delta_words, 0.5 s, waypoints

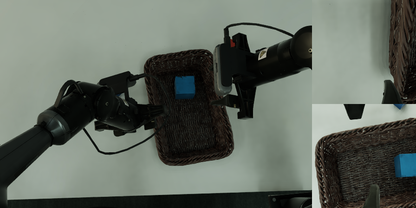R 126 609 197, -51 86 1, -1 -2 100, 69. L -30 713 133, 36 93 -1, 92 -36 15, 47. Camera 847, 0 97 25, 100 0 0

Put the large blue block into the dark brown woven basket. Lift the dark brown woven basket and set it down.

done
